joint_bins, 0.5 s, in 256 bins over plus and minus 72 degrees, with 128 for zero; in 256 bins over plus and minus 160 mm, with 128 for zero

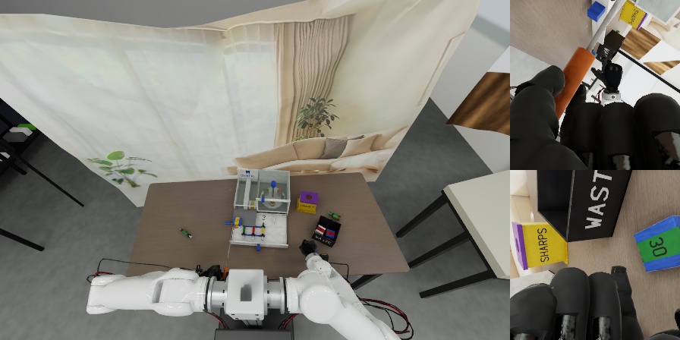R joints -137 -40 89 -122 -126 -6 12, 296 -335 65, 16 -44 -88, -94 -33 0, 59, tips -44 -109 200, -18 -184 196, -18 -126 102, 0 -129 94, 5 -127 81. L joints 88 -9 -17 -111 110 31 54, 145 137 121, 28 -51 -81, 7 -83 55, 16, tips -16 148 188, -7 163 183, -16 121 101, -5 122 92, 9 124 83. Camera -127 -53 1317, 62 3 -78, 1 -100 -3

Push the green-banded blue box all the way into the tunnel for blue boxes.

137 126 121 144 126 133 120 167 128 128 128 128 128 128 128 128 128 128 128 128 128 128 128 128 128 128 128 128 128 128 0 128 128 128 128 128 128 128 128 128 128 128 128 128 128 128
